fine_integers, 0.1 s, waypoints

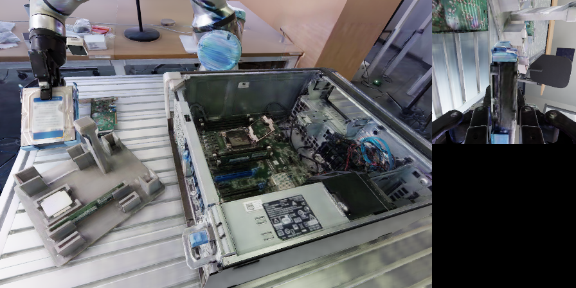R 498 166 80, -1 89 -45, -1 45 89, 26. Camera 269 689 418, -28 -64 -72, -95 29 12
49804,16647,8037,193,-26723,-16478,2568

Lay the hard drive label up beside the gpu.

49631,16073,6437,-47,-26201,-17320,39
